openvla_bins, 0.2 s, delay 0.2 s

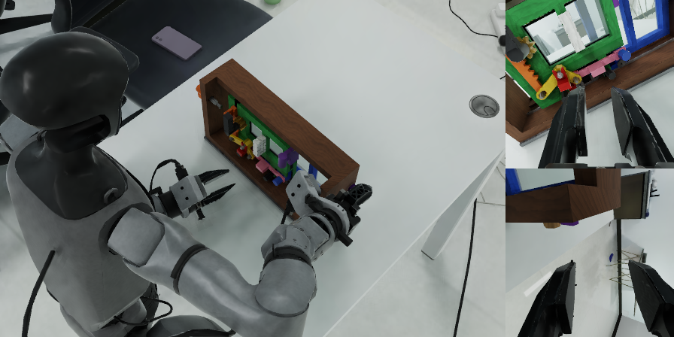R 171 51 1010, 58 -29 76, 41 -70 -58, 46. L -48 21 1168, 87 -39 30, 44 89 -10, 22. Camera 1054, 0 -55 -84

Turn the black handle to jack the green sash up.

128 128 128 128 128 128 149 124 116 128 118 139 104 68
